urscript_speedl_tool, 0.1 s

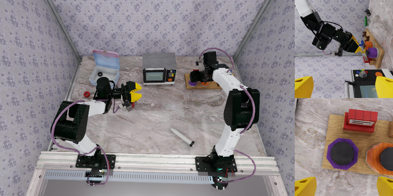R 287 787 626, -6 86 51, 99 1 11, 65. L -59 710 477, 99 4 9, -4 100 -1, 65. Camera 906, -2 85 53, 100 2 0

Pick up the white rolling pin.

speedl(in_tool([-0.071, -0.051, -0.041, 0.09, -0.03, -0.19]), a=5) # right
rq_move(75) # right
speedl(in_tool([0.000, 0.000, 0.000, 0.00, 0.00, 0.00]), a=5) # left
rq_move(73) # left
